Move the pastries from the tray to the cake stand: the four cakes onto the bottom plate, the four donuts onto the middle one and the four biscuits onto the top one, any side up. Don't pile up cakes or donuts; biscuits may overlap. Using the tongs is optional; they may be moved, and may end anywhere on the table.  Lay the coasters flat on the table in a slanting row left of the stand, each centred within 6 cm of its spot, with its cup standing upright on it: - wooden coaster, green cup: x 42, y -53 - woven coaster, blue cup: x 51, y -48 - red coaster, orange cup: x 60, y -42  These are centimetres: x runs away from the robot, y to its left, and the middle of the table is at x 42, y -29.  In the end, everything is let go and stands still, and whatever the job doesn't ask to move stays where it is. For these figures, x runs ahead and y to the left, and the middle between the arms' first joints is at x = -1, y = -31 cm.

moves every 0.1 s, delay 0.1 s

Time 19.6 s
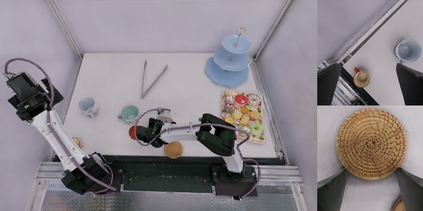C560 R502735345515569571598500480075 L381665346445562557573502568086

R529508544504509499500
R530507544501509499500
R531508548501509500500
R528511540498507500500
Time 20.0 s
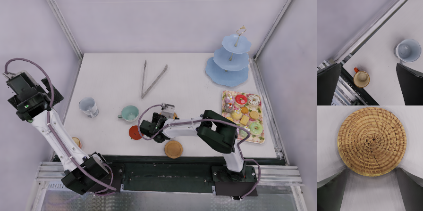C560 R510734357523564574595500470075 L381665346445562557573502568086

R517508527497503501500
R513507522496502501500
R513507522495502501500
R515508525495503501500
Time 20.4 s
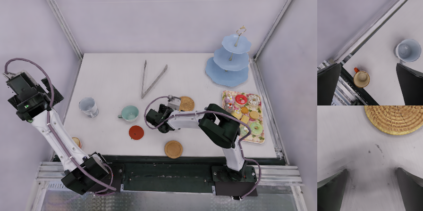C560 R515734365527563573594500465075 L381665346445562557573502568086

R515509526495503501500
R513509525495502502500
R512508526495502502500
R512507526495502502500
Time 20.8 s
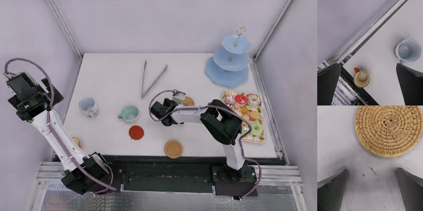C560 R521734372531562572592500460075 L381665346445562557573502568086

R511505527495502502500
R511504527495502502500
R511503527495501502500
R512505527496501502500
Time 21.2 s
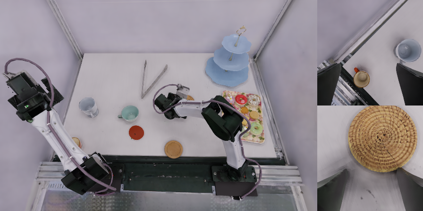C560 R526734380535563569589500455075 L381665346445562557573502568086

R512504528496501502500
R511506529497502502500
R510505529497502502500
R511503529497502502500
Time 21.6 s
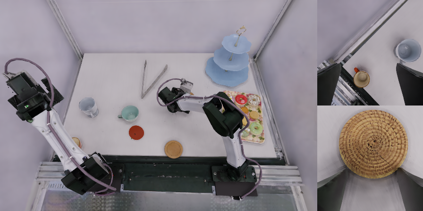C560 R530734388538563568587500451075 L381665346445562557573502568086

R512502528496501502500
R514500529496501502500
R514498528496501502500
R513500526497501502500
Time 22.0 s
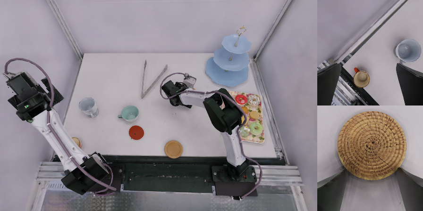C560 R535734396541564565585500447075 L381665346445562557573502568086

R510500524497500502500
R507500521498499503500
R503501516498499503500
R502501514498499503500
